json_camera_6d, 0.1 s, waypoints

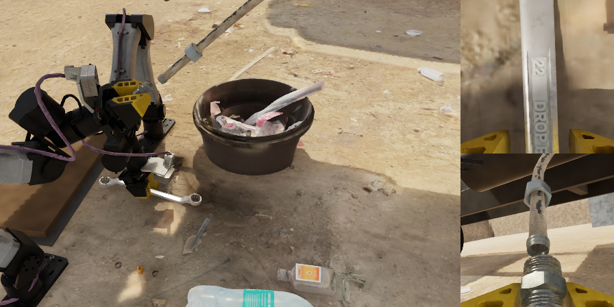R -158 -109 746, 91 -39 -14, 19 69 -70, 23. L -214 100 1094, 28 81 52, -32 59 -75, 35. Camera 743, 0 -81 -59
{"right": {"position": [-0.158, -0.109, 0.746], "rotation": [-0.371, -0.607, -0.703, 0.188, 0.692, -0.697], "gripper": 0.023}, "left": {"position": [-0.214, 0.100, 1.094], "rotation": [0.905, -0.049, -0.422, -0.316, 0.586, -0.746], "gripper": 0.035}}

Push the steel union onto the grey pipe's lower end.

{"right": {"position": [-0.153, -0.108, 0.750], "rotation": [-0.350, -0.630, -0.693, 0.202, 0.672, -0.713], "gripper": 0.000}, "left": {"position": [-0.215, 0.100, 1.095], "rotation": [0.906, -0.048, -0.421, -0.314, 0.590, -0.744], "gripper": 0.036}}
